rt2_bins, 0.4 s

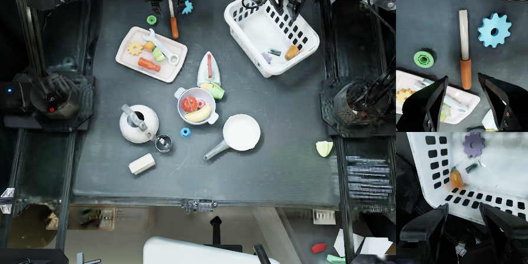R 243 -231 152, -33 -27 -90, 74 52 -43, 47. L 306 131 54, -3 -2 -100, 14 -99 2, 47. Camera -287 26 870, 22 0 -97, 2 -100 0

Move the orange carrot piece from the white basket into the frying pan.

0 126 128 125 129 126 128 69 130 127 127 130 130 130 68
